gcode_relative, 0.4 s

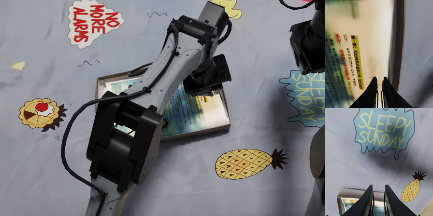R 396 -251 423, 2 -1 -100, -97 -25 -2, 17. L 409 -73 306, 0 -28 -96, 15 -95 27, 8. Camera 0 18 1122, 41 3 -91, -3 -100 -5

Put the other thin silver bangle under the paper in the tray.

T1 G91 G1 X0.0 Y0.0 Z0.0 A0.0 B0.0 C0.0 S17.7
T2 G91 G1 X-0.1 Y0.1 Z-0.8 A0.2 B-0.1 C0.1 S2.8
